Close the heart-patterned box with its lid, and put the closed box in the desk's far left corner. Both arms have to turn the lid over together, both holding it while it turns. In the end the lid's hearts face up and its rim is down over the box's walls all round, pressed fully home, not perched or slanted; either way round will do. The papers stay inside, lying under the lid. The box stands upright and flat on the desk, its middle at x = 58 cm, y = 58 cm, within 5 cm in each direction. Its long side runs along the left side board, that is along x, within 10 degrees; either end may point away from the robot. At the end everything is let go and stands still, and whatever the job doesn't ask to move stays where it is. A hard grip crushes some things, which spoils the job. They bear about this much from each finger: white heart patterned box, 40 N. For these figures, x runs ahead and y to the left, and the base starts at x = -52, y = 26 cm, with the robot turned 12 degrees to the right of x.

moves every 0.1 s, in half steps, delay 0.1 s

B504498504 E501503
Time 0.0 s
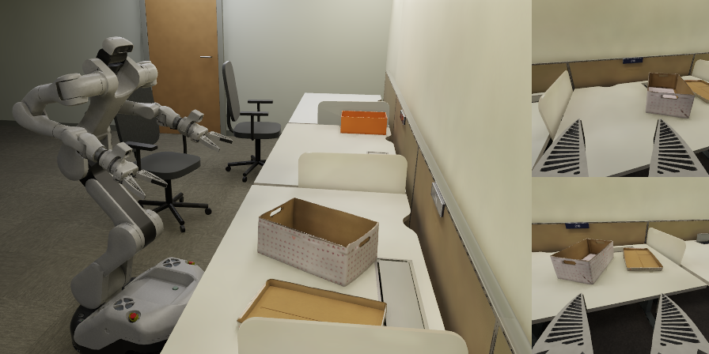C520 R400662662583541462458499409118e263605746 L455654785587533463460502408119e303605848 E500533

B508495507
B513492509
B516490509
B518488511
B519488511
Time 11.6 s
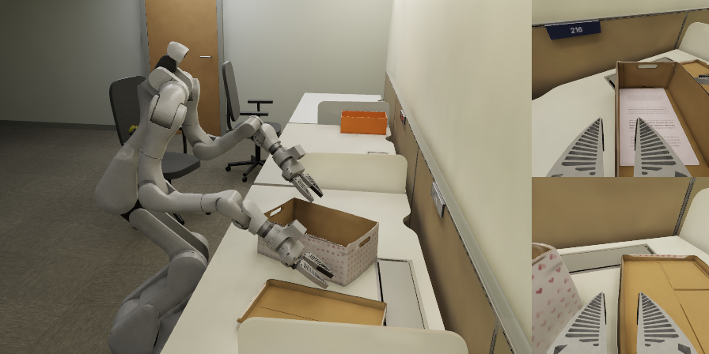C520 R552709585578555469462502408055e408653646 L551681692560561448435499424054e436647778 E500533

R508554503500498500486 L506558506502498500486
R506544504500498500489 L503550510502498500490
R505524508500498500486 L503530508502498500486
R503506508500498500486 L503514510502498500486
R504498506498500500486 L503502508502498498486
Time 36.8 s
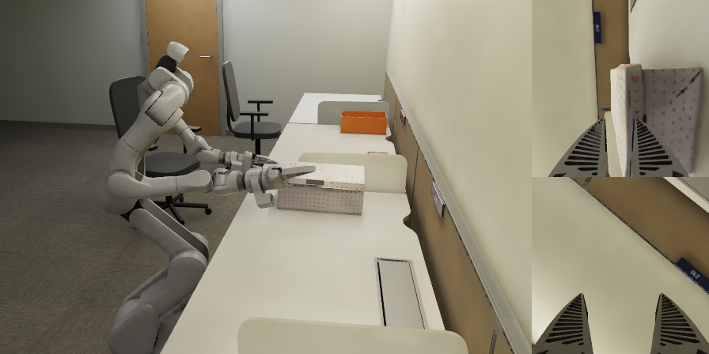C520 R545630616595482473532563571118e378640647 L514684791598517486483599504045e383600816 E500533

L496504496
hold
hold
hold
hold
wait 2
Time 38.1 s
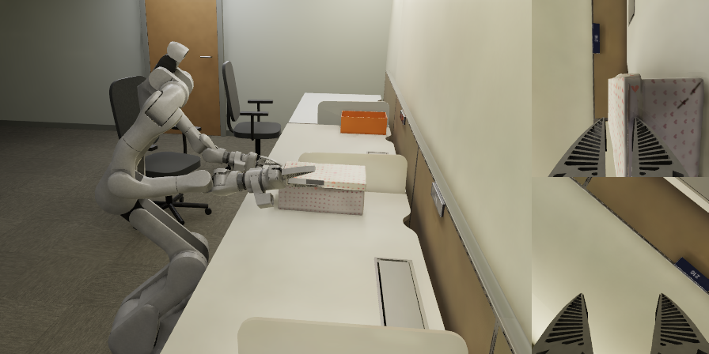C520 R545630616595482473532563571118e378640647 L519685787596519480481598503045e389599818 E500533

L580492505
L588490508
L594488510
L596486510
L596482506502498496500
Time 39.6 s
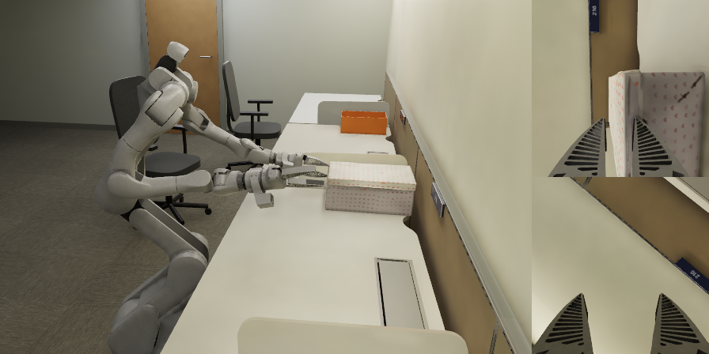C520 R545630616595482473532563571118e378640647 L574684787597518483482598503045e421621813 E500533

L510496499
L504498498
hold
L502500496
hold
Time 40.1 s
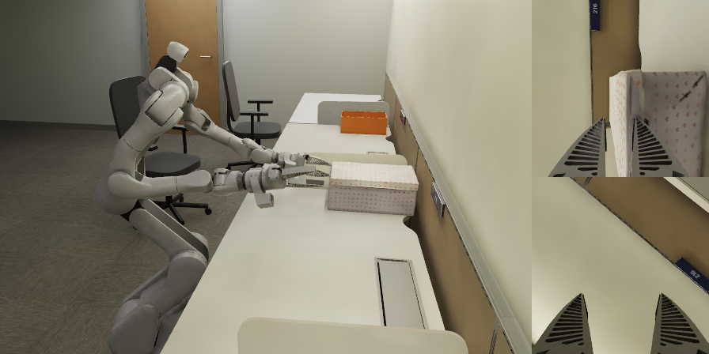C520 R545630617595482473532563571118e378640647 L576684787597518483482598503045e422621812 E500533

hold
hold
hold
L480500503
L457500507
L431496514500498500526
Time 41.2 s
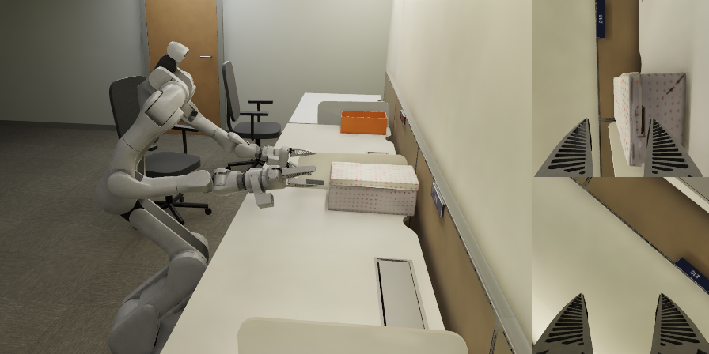C520 R545630616595482473532563571118e378640647 L555677791597517482483599504103e407610818 E500533

L464496504500498502510
L484506501
L498500504
L502496504
L502498504
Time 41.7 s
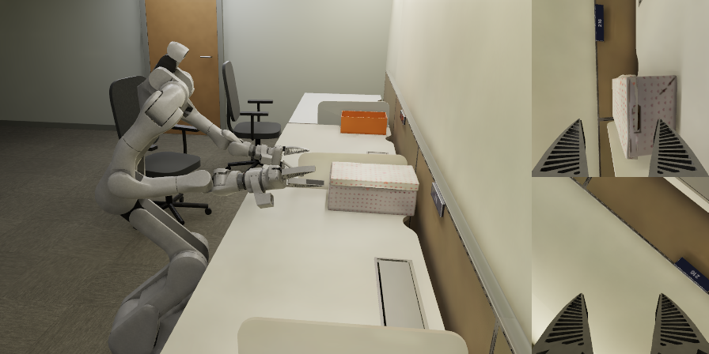C520 R545630616595482473532563571118e378640647 L549677791597518482482598504118e403605819 E500533

L502498504
L500498504
hold
hold
L502496502
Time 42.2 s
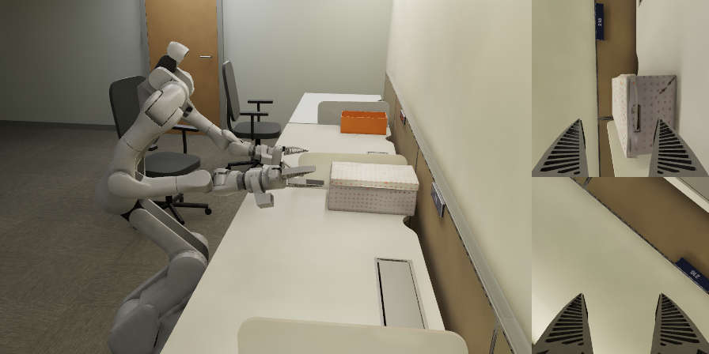C520 R545630616595482473532563571118e378640647 L549677791597519483482598504118e403605819 E500533

hold
hold
hold
hold
hold
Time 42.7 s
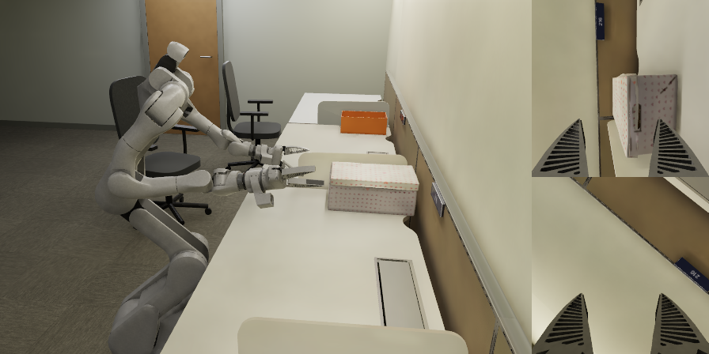C520 R545630616595482473532563571118e378640647 L549676791597518483482598503118e403604819 E500533

hold
hold
hold
hold
hold
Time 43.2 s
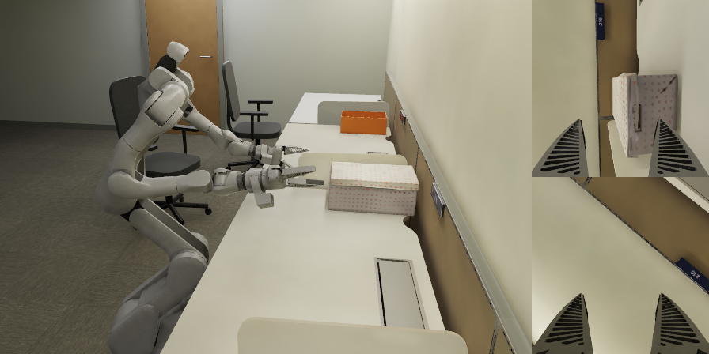C520 R545630616595482473532563571118e378640647 L549676791597518483482598503118e403604819 E500533

done
